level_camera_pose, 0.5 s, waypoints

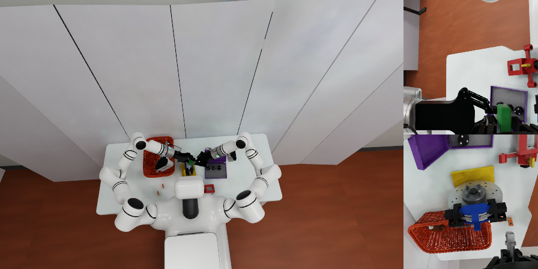R -30 1143 477, -70 71 -5, 6 -1 -100, 10. L -60 1116 478, 71 70 1, -70 71 -5, 30. Camera 1420, 0 87 50, 100 0 0
R492786369430571495506499400010 L485779370571570501430571495030

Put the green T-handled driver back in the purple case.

R496784369431572495510503401000 L478772370571570501430571495029
